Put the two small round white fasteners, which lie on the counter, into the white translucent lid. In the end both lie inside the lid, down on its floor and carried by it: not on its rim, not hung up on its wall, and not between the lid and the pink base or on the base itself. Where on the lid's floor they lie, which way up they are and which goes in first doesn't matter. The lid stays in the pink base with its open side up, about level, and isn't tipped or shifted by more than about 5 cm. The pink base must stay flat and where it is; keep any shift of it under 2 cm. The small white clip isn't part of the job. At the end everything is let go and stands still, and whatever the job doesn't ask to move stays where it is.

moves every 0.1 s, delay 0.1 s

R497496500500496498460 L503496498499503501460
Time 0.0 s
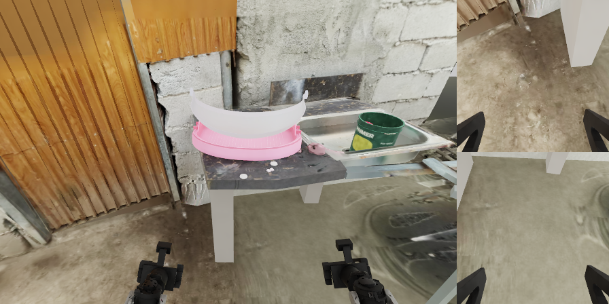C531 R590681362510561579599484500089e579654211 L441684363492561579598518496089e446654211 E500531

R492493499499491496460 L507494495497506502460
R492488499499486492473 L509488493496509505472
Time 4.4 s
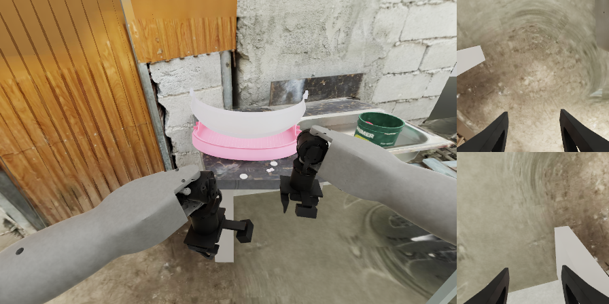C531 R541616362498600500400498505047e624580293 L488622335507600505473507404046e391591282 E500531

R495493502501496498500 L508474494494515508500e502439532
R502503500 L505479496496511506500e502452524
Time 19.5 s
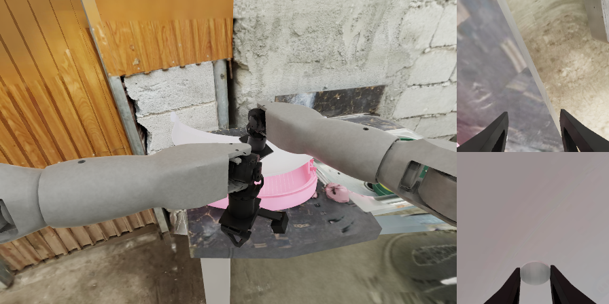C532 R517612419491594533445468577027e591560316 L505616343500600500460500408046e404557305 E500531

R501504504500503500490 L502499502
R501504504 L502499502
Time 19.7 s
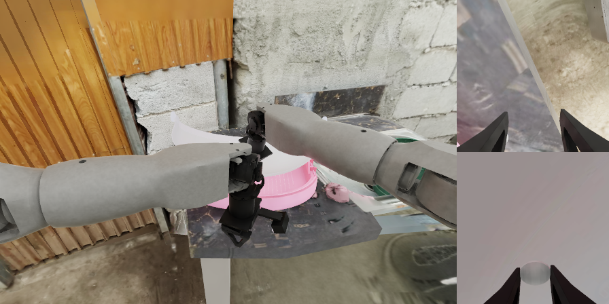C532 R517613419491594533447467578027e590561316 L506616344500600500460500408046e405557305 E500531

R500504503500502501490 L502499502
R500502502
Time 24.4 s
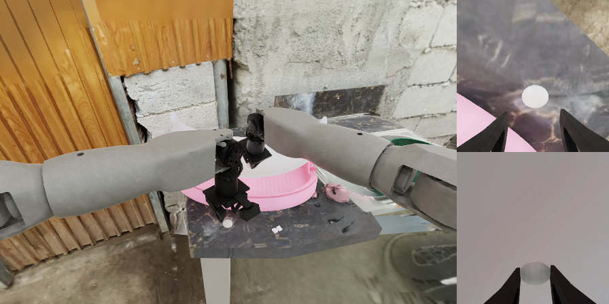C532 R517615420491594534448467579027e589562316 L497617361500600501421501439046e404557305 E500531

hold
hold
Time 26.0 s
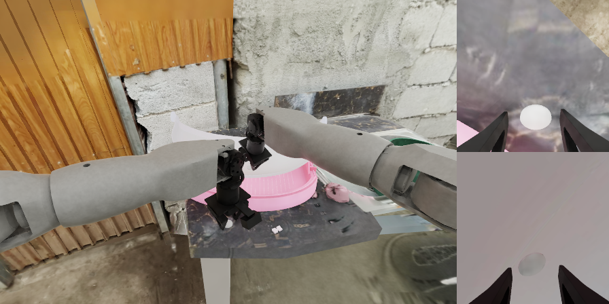C532 R517615420491594534448467579042e589562316 L497623360500600501421500438046e404562304 E500531

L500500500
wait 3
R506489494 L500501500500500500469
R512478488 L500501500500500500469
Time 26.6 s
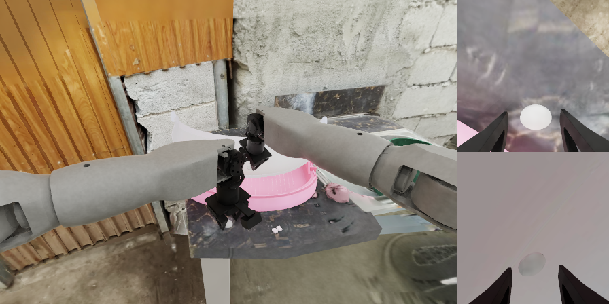C532 R517615420491594533448467579042e590562316 L497623360500600500421500438040e404562304 E500531

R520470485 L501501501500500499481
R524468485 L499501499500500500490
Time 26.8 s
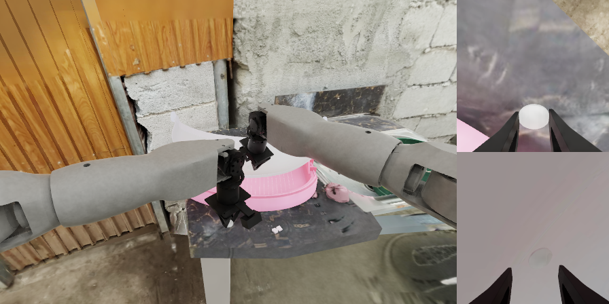C532 R519611416491594533447468579042e594560316 L498622360500600501421501438026e404562305 E500531

R525471484 L499501499500500500490
R515483489 L499501499500500500490
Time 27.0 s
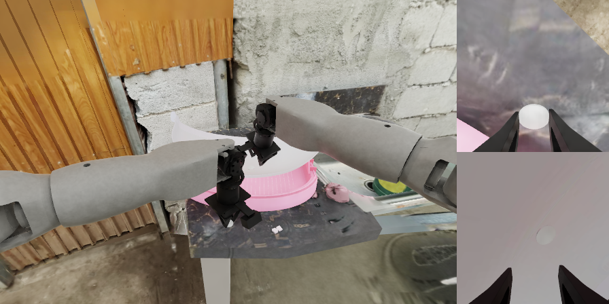C532 R523605413491594533448467579042e600557314 L498622360500600501421501438026e404562305 E500531

R515483489
R516480484
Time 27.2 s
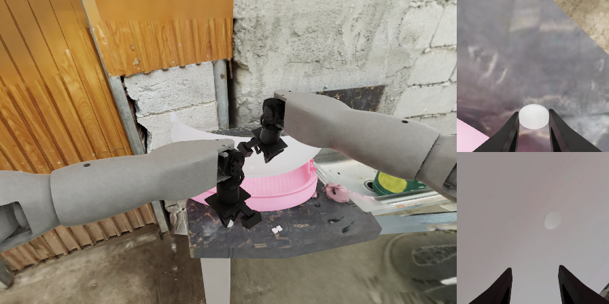C532 R527601411491594534448467579042e605555313 L498622360500600501421501438026e404562305 E500531

R520476479
R518481489
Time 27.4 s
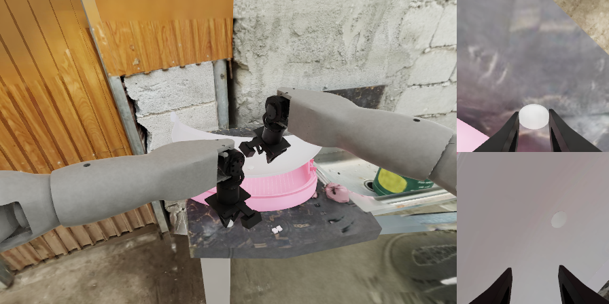C532 R529597405491594533447468579042e610553311 L498622360500600501421501438026e404562305 E500531

R518481489
R519481483
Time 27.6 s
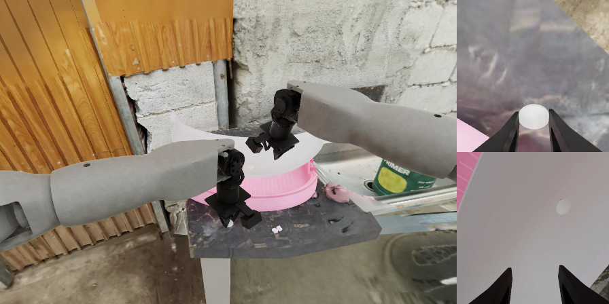C532 R534592405491594534449466579042e614552309 L498622360500600501421501438026e404562305 E500531

R520479477e526496487
R518486488e518499491
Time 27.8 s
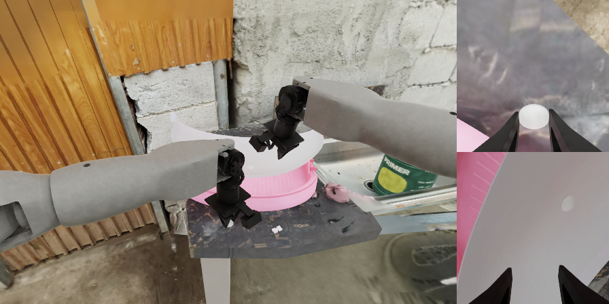C532 R536589399491594533447468579042e618551307 L498622360500600501421501438026e404562305 E500531

R519485489
R521486482
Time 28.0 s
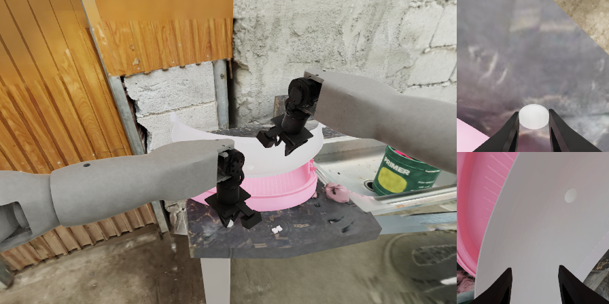C532 R540585398491593534449466579042e622550305 L498622360500600501421501438026e404562304 E500531

R521483478
R519487487
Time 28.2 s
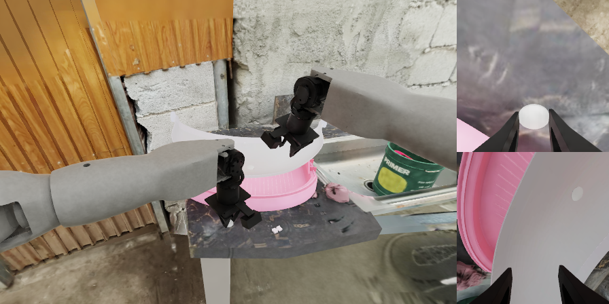C532 R543583392491594533447468579042e626549302 L498622360500600501421501438026e404562304 E500531

R516487491
R512491489
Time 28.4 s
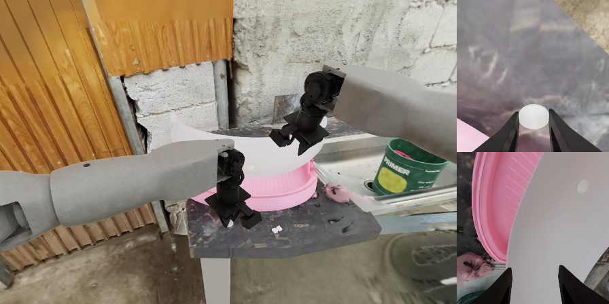C532 R546581391491594534448467579042e629548300 L498622360500600501421501438026e404562304 E500531

R510493487
R510494491
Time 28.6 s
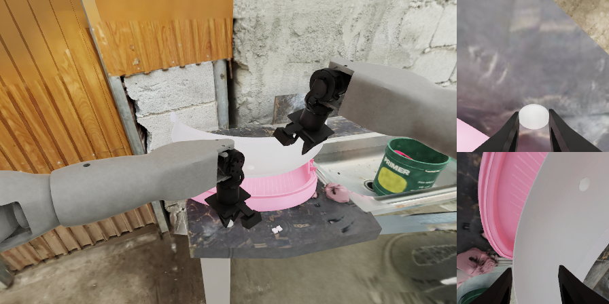C532 R548579388491594533448467579042e632548298 L498622360500600501421501438026e404562304 E500531

R510494493e510490493
R507495495e508489494
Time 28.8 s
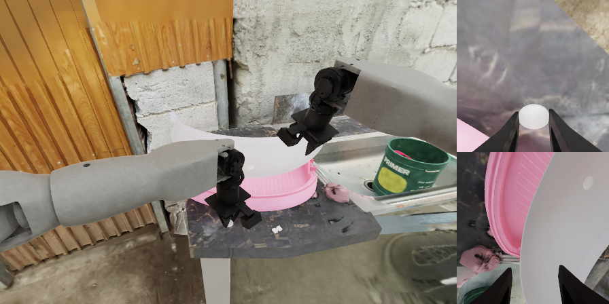C532 R550578387491594533448467579042e633546297 L498622360500600501421501438026e404562304 E500531

R506493496
R505493497
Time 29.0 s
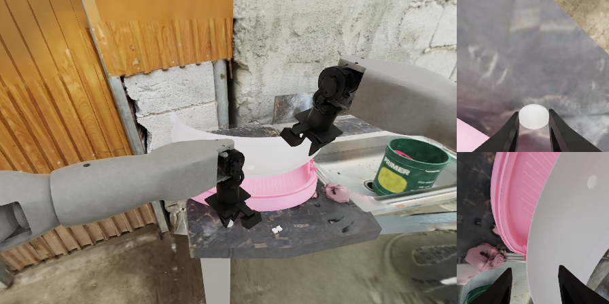C532 R551577386492594533448468579042e634545296 L498622360500600501421501438026e404562304 E500531

R505496496
R506497495
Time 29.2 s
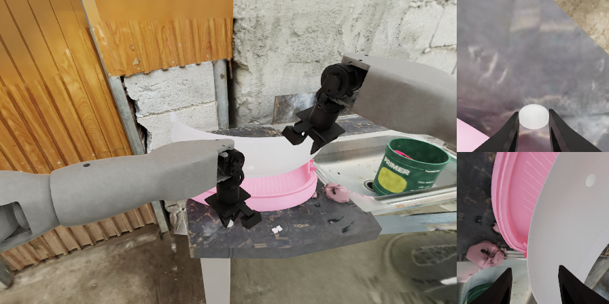C532 R552576385491594533448467579042e635544295 L498622360500600501421501438026e404562304 E500531

R504498497
R502498499
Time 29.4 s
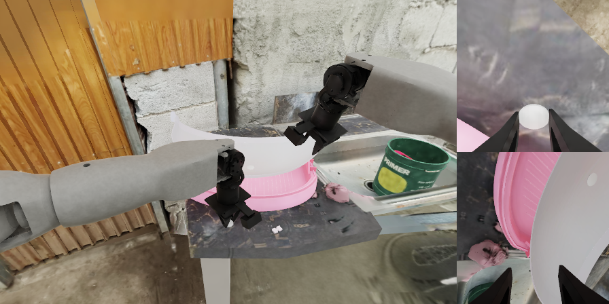C532 R553576384491594534448467579042e636544295 L498622360500600501421501438026e404562304 E500531

Re500494499
Re500494500
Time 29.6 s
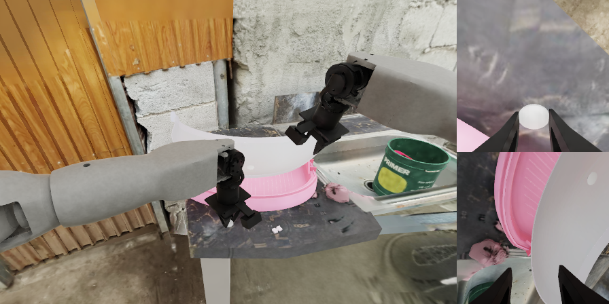C532 R553576384491594533448467579042e637543294 L498622360500600501421501438026e404562304 E500531

R500498501
hold
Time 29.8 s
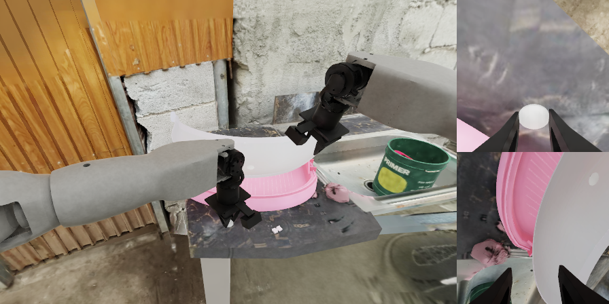C532 R553575384491594533448467579042e637543294 L498622360500600501421501438026e404562304 E500531

hold
hold
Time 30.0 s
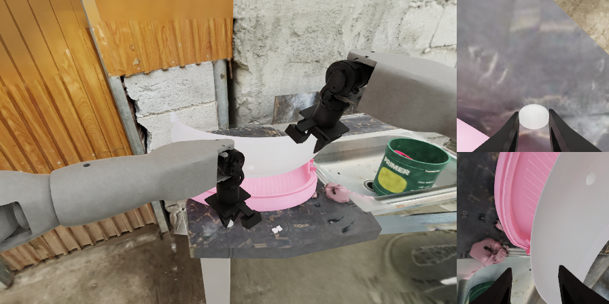C532 R553575384491594534448467579042e637543294 L498622360500600501421501438026e404562304 E500531

hold
hold
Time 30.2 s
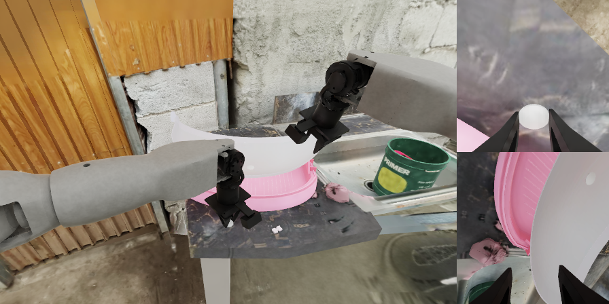C532 R553575384491594534448467579042e637543294 L498622360500600501421501438026e404562304 E500531

hold
hold
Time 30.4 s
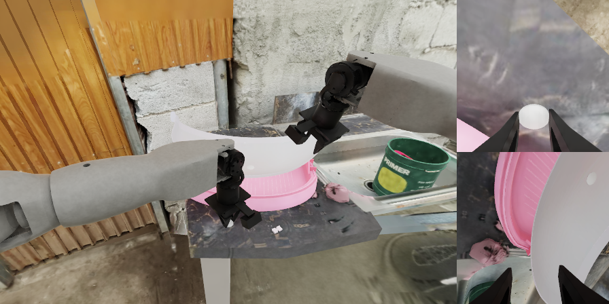C532 R553575384491594534448467579042e637543294 L498622360500600501421501438026e404562304 E500531

L500488496501499500490
L500477492502497499490
L500458500504495498490
